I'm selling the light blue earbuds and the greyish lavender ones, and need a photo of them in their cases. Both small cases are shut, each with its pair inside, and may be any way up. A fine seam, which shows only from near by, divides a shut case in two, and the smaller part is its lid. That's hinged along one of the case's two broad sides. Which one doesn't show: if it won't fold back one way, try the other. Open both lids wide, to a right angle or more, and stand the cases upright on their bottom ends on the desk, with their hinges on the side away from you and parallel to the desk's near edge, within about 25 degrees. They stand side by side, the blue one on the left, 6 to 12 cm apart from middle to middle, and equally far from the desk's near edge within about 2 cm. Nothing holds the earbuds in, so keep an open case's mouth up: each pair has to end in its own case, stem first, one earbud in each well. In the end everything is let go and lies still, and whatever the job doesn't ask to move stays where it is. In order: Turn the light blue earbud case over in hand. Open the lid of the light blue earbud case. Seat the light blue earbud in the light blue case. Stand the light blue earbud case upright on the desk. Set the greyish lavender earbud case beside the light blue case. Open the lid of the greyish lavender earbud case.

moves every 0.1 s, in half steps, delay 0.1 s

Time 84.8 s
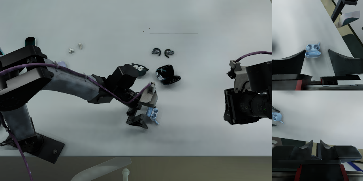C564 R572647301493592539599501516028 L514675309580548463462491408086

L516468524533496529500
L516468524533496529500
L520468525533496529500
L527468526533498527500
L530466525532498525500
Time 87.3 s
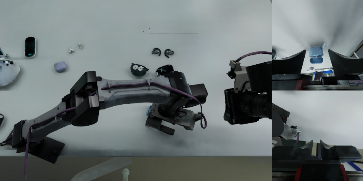C564 R572647301493592540599501516028 L514678311494600498465496406086

L512478500503500491500
L508480501501500494500
L504482501
L502486502
L500490502
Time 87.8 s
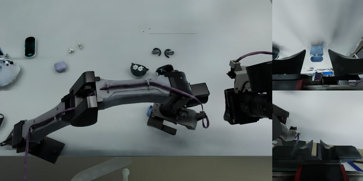C564 R572647301493592540599501516028 L516676311497600499465498406086

L498496500
hold
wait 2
L504496499
L510490498
L510496498
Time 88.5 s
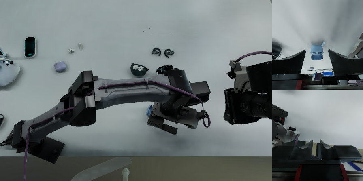C564 R572647301493592540599501516028 L517672312499600500465499406086

L502518498
L491536495498500511500
L491536495498500511500
L491536495498500511500
L491536495498500511500
L491534495498500511500
L493530497499500508500
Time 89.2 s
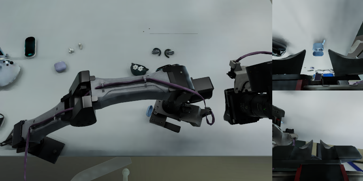C564 R572647301493592540599501516028 L518670312501600500465500406086

L498518498
L500506498
hold
hold
hold
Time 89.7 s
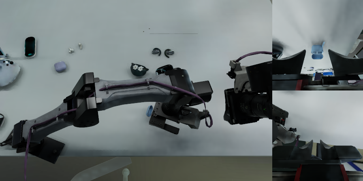C564 R572647301493592540599501516028 L517673311498600499465499406086

hold
hold
hold
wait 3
L502496502
L502496502
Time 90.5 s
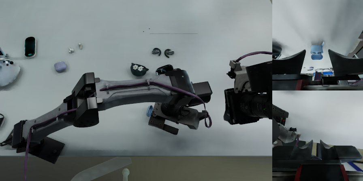C564 R572647301493592540599501516028 L517674311497600499465498406086

L502496500
L502496502500500498460
L502496502500500498460
L500496500500500500460
L500496502500500500481
L500496502500500498484
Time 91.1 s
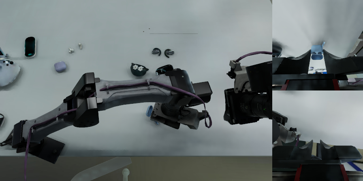C564 R572647301493592540599501516028 L517674311497600499465498406046

L502496502500500498484
L500496502500500500484
L491480508500510500490
L482462513500518498490
L471458521500534498490
L462454527499546496490
L459456537501552494490
L454460542501554494490
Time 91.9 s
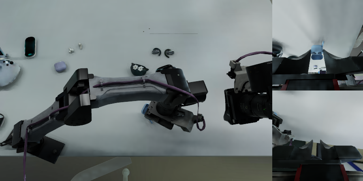C564 R572647301493592539599501516028 L512671312495600499452497413046

L449468545499556496490
L445476547500558498490
L441480548500560498490
L439484548501560496490
L439484548501560496490
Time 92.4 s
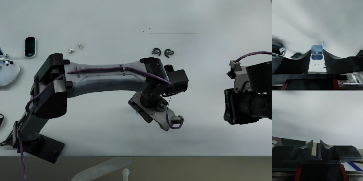C564 R572647301493592539599501516028 L500668320496600499427496432046

L441486546499560496490
L443490546500562498490
L444496544500562498490
L448500541502562498490
L454500538502562498490
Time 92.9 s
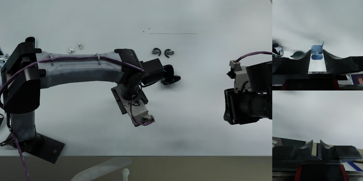C564 R572647301493592539599501516028 L487668328497600498409496460046

L470496525502546498490
L475498522500544498490
L477502520500542498490
L475502518500540498490
L482506515502530498490
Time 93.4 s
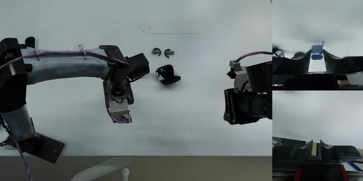C564 R572647301493592539599501516028 L480669333496600498401496485046

L489508510502520498490
L489510508500512498490
L487510508500506498490
L491510508
L494510503
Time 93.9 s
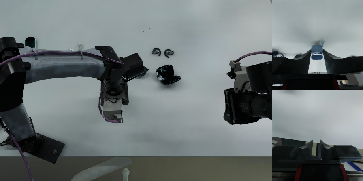C564 R572647301493592539599501516028 L478672335497600499400497495046

L494508503
L494504501
L494502503
L494500503
L494500503
L494500503
L496500503
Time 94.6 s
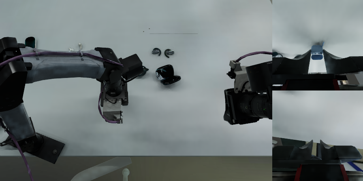C564 R572647301493592539599501516028 L478674335498600499400498495046

L496500501
hold
hold
hold
hold
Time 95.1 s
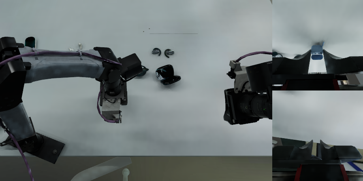C564 R572647301493592539599501516028 L478674335498600499400498496046

hold
L500500498500500500528
L500500498500500500528
L500500500500500500520
hold
hold
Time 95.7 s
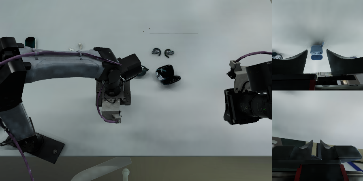C564 R572647301493592539599501516028 L477674335498600499400498496072

hold
L502486500
L502474500
L507464503
L509456505
L517450507503500495500
L518448509503500493500
L518446509503500493500
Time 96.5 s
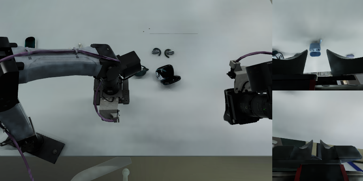C564 R572647301493592539599501516028 L476669334496600498400496496072

L517442507503500495500
L501446496503500495500
L486454486503500493500
L486466486503460495500
L488486488500420500500
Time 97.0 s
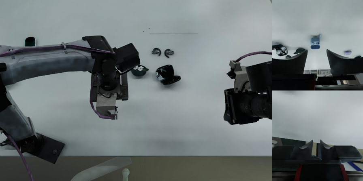C564 R572647301493592539599501516028 L476660334499600500400499495072

L492504491498384502500
L501506494498368502500
L507506495498360502500
L507506493498356502500
L507506493498354502500
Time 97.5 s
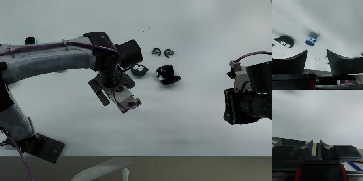C564 R572647301493592539599501516028 L473658334500600500425500434072

L507506493498354502500
L506506497498352502500
L508506497498352502500
L509506494498352502500
L511506494498352502500
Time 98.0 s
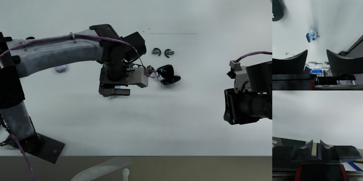C564 R572647301493592539599501516028 L473658333500600500503500400072

L513506496498352502500
L516508497500354502500
L489502510498404502500
L461494523498454502500
L448492527498490502500
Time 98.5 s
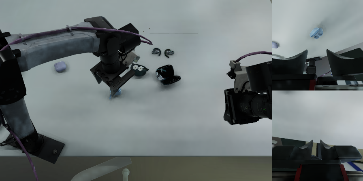C564 R572647301493592539599501516028 L471658334500600500573500432072

L433492527500508502500
L428494528500518502500
L422498531500522502500
L420504531499522504500
L420506533500524502500
